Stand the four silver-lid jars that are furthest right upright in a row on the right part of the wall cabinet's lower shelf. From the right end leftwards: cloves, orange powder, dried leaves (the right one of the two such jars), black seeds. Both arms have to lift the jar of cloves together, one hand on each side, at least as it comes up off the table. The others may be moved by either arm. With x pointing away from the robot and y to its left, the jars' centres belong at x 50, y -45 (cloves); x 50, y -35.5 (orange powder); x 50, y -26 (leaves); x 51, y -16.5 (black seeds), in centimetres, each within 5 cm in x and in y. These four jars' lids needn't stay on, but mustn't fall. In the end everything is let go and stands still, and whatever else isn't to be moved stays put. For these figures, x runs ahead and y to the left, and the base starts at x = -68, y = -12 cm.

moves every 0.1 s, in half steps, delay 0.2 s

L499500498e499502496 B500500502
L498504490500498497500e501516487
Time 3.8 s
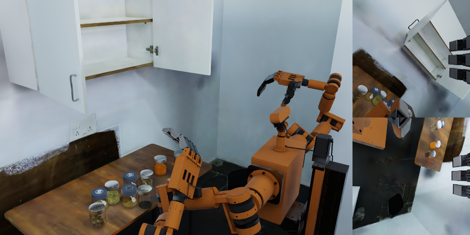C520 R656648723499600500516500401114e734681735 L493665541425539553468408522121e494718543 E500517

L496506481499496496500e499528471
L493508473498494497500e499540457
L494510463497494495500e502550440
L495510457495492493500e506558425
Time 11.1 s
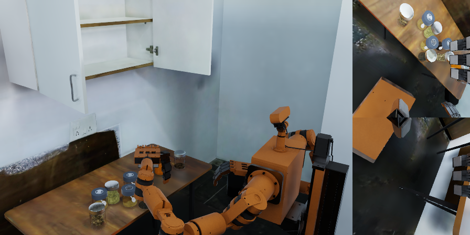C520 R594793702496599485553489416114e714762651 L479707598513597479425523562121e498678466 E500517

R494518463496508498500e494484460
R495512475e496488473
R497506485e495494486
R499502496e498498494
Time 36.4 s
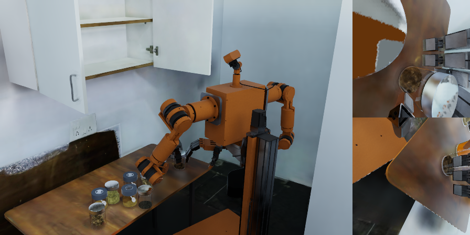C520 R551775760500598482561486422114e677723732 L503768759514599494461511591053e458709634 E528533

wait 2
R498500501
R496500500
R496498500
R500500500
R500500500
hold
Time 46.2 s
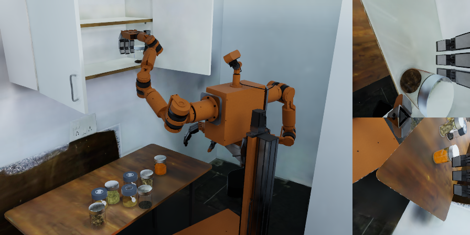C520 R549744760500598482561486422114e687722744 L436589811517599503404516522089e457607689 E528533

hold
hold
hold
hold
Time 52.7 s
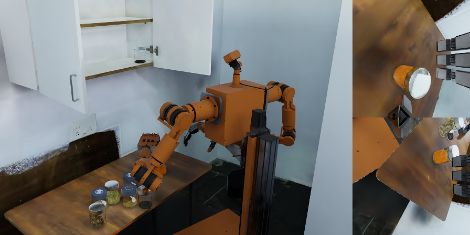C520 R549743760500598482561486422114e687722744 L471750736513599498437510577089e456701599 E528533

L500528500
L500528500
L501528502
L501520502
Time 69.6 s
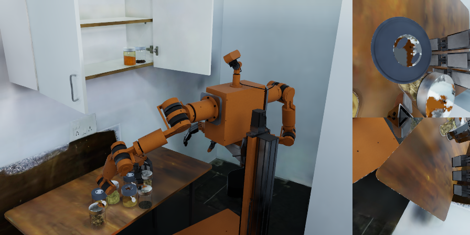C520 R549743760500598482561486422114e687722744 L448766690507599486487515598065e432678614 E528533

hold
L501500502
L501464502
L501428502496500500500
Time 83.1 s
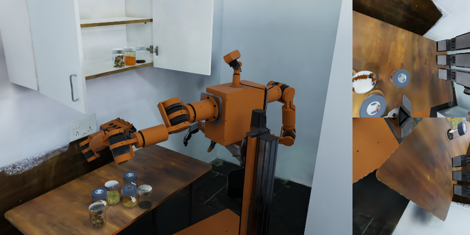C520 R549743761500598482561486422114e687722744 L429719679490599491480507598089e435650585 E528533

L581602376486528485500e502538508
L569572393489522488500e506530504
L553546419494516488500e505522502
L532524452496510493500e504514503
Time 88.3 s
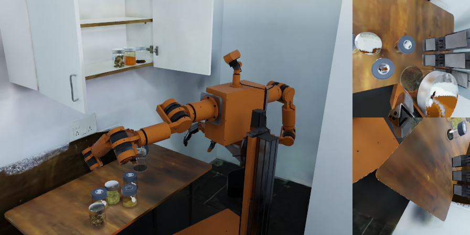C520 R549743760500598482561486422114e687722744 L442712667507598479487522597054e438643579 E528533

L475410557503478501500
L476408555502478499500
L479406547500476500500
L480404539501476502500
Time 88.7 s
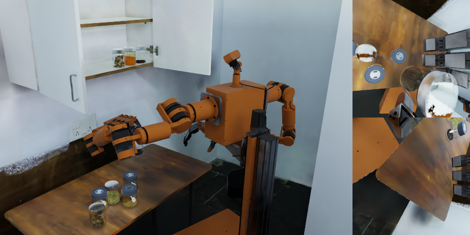C520 R549743760500598482561486422114e687722744 L438695678510598481474521594054e441638576 E528533

L480400532501476502500
L482398527501474502500
L484398522501474502500
L488396520500476500500
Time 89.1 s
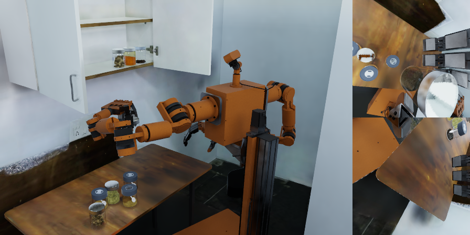C520 R549743760500598482561486422114e687722744 L433672687513598484455521587054e446630572 E528533

L488396520500474500500
L488396520501474502500
L485398523501472502500
L484400526499472503500
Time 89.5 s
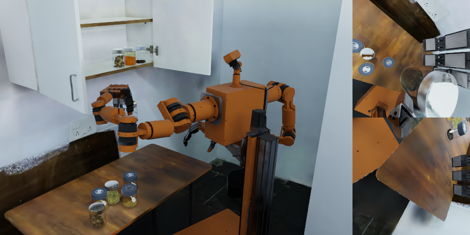C520 R549743760500598482561486422114e687722744 L432651691516598487441520578054e452624568 E528533

L483406533498470501500
L480408541498466501500
L480412548498464501500
L479414556500464500500
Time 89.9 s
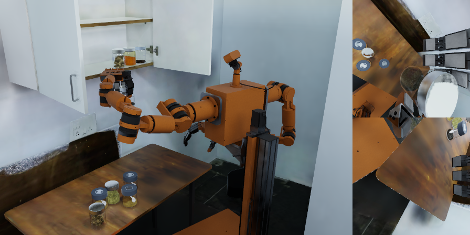C520 R549743760500598482561486422114e687722744 L428627698518598491423520561054e457610568 E528533

L475424562500466500500
L480424566498468501500
L478426572498472501500
L476430573498478501500
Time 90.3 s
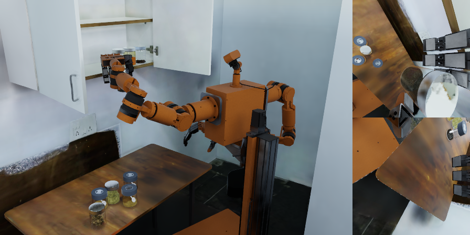C520 R549743760500598482561486422114e687722744 L424611709520598496412520542054e461594575 E528533

L479436578500482500500
L476438581498484501500
L478444585497488499500
L480446589498490501500
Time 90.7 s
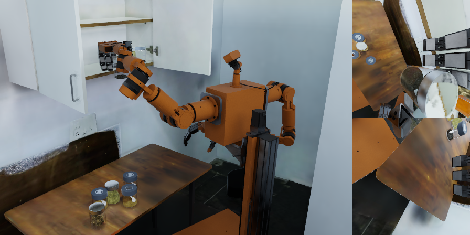C520 R549743760500598482562486422114e687722744 L419596725521598499406520527054e466576592 E528533

L489470550500494500500
L500496513
hold
hold
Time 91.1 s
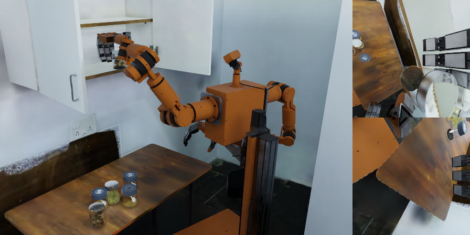C520 R549743761500598482561486422114e687722744 L417588740521598499405521522054e472565610 E528533

hold
hold
L491500509
L481500516
L479502520
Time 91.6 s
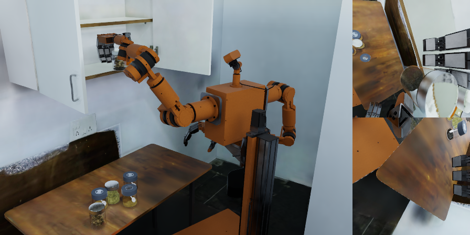C520 R549743761500598482561486422114e687722744 L416587740521598499405520522054e471565611 E528533

L479504520
L480504517
L480504517
L479504520499500503500
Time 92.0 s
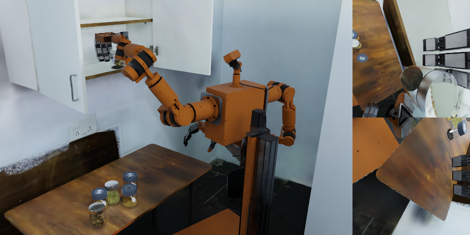C520 R549743761500598482561486422114e687722744 L412587743521598499405520522054e468565615 E528533

L479502520
L480502517
L480504517
L480504519
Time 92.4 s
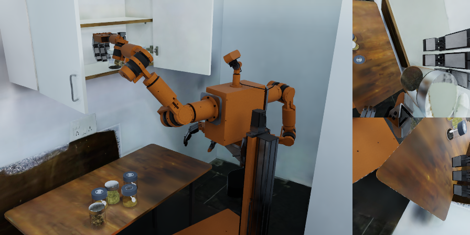C520 R549743761500598482561486422114e687722744 L406588748520598499404519521054e464566619 E528533

L480504519
L480502519
L479502520
L479502520
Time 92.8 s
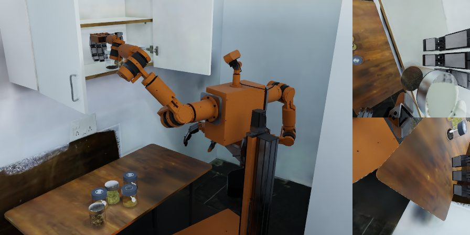C520 R549743761500598482561486422114e687722744 L402588751520598499404520521054e461567623 E528533

L480504519
L480504519
L480504519
L483508515
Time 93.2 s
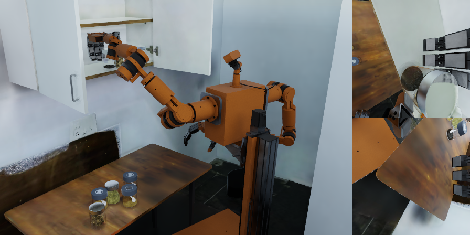C520 R549743761500598482561486422114e687722744 L398588755520598499404519521054e459568629 E528533

L485512514
L488514508
L495514503
L501508497500500500525
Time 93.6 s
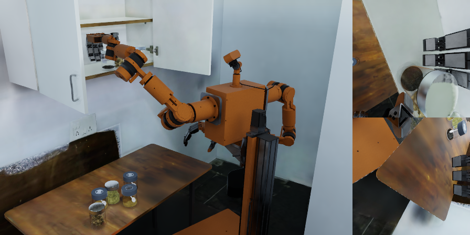C520 R549743761500598482561486422114e687722744 L395590759520598499404520522054e457570632 E528533

L504504494500500500525
L504500491501500502518
L503500492500500500512
L502500495
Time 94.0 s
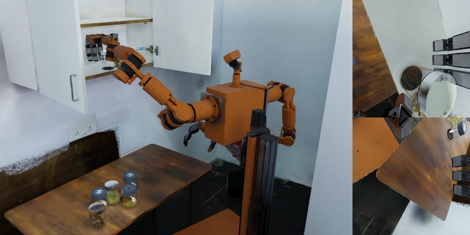C520 R549743761500598482561486422114e687722744 L395591758520598500404519522087e455571631 E528533

L504500495
L475482481
L446462469
L468474481
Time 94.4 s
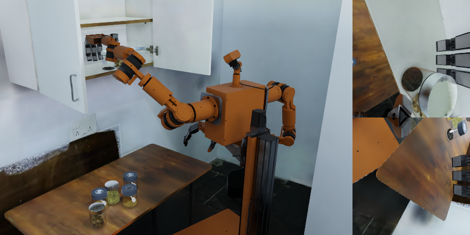C520 R549743761500598482561486422114e687722744 L394590756521598499405520522088e455570630 E528533

L494494496
hold
hold
hold
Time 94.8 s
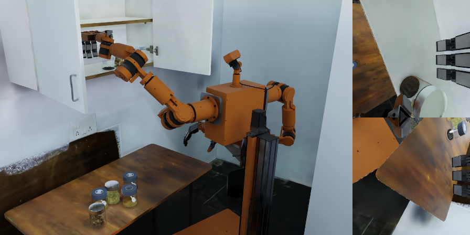C520 R549743760500598482561486422114e687722744 L388586752520598500404519521089e457569631 E528533

hold
L501502484498502501500e500500482
L504510437496508504500e496504439
L515520387495518507500e495514388
L537530357498528505500e492534352
L568538351504540507500e490562332
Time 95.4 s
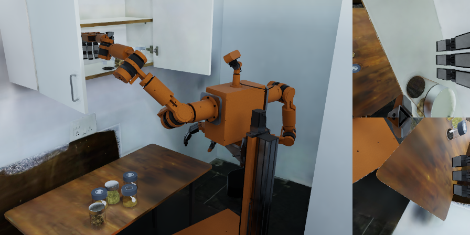C520 R549743761500598482561486422114e687722744 L390588744517598496405518526089e457571623 E528533

L599536369511548512500e491586336
L619536394519552515500e489604355
L622528422522550518500e489608386
L615514448522542516500e489594420
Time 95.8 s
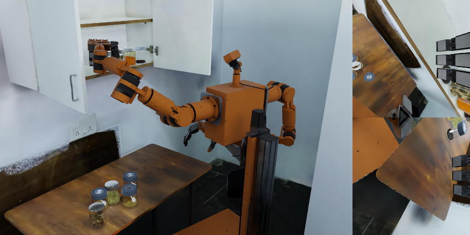C520 R549743761500598482561486422114e687722744 L406597715507600496416508554089e455584592 E528533

L571506471514526511500e492560457
L526500489506510504500e497522486
L504498498
hold
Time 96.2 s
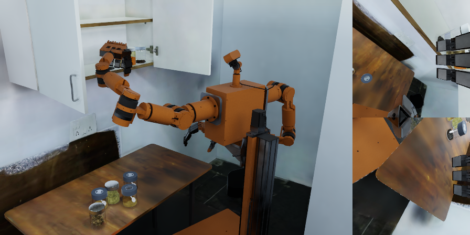C520 R549743760500598482562486422114e687722744 L426600705498600508433493574088e453600575 E528533

hold
hold
hold
hold
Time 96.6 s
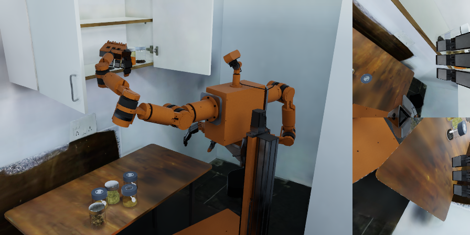C520 R549743760500598482562486422114e687722744 L426600705498600508433493574088e453601575 E528533

hold
hold
hold
hold
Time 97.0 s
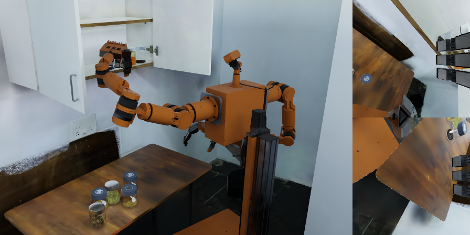C520 R549743760500598482562486422114e687722744 L426600705498600508433493574088e453601575 E528533

hold
hold
hold
hold
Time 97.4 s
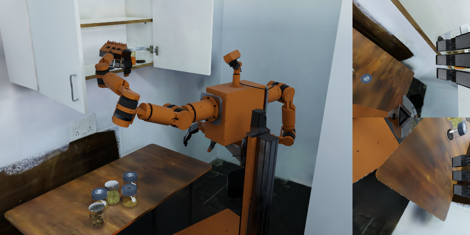C520 R549743760500598482562486422114e687722744 L426600705498600508433493574088e453601575 E528533

done
